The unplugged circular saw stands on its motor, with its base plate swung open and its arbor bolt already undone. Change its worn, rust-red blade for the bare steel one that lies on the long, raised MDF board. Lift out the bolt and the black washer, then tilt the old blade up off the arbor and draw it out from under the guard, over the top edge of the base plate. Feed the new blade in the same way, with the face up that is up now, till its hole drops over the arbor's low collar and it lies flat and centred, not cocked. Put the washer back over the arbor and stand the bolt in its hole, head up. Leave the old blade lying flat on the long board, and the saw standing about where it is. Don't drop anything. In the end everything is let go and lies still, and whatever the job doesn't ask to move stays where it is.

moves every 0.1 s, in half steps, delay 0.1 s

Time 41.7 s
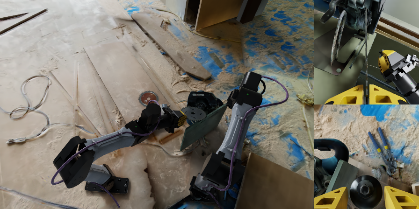C556 R591672367532584544582499443035 L534679357591523534506410544002

L522484495507508493499
L522482495507508493499
L519482493505506495499
L513484494505506495499
L506490497504504497499
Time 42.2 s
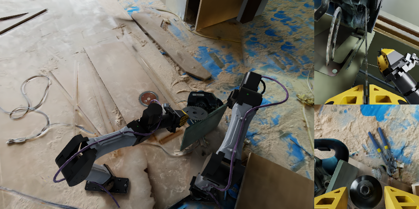C556 R591672367532584544582499443035 L536678357592521534505410542002

hold
hold
hold
hold
hold
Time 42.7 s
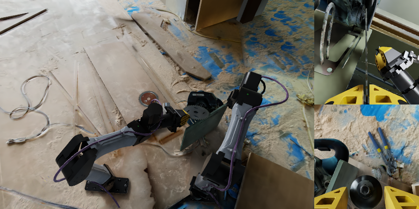C556 R591672367532584544582499443035 L537677357592519533504409541002

hold
hold
hold
hold
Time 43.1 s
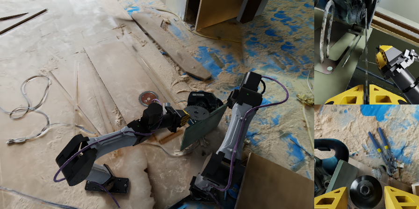C556 R591672367532584544582499443035 L537677356593519532505409541002

hold
L501504504
L501504506
L503506508
L503506510
L504504512
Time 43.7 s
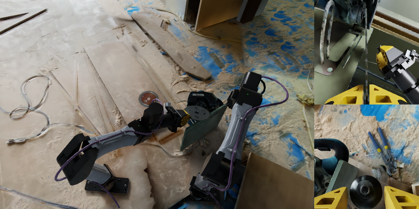C556 R591672367532584544582499443035 L537678357593520532505409541002

L504502514
L504500516
L504502516
L504502518502496498499
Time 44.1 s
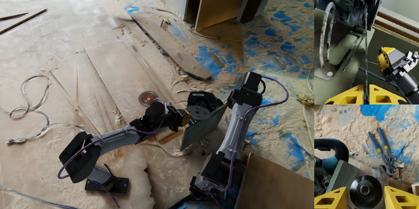C556 R591672367532584544582499443035 L539678358593520531506409541002

L504502516
L504504518
L505504520
L505506522
